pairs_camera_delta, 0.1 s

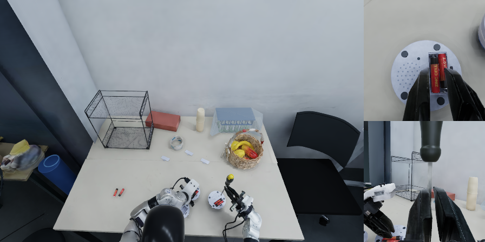R 200 302 830, -64 -75 19, 74 -51 44, 4. L 60 368 948, 46 12 88, 71 54 -45, 15. Camera 1000, -3 -69 -72

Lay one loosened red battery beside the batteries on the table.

R: rotation rx=-0.1 ry=-0.1 rz=+0.0 grip=-4 | L: position x=+3 y=-8 z=-4 rotation rx=+1.3 ry=+0.7 rz=-1.2 grip=-1
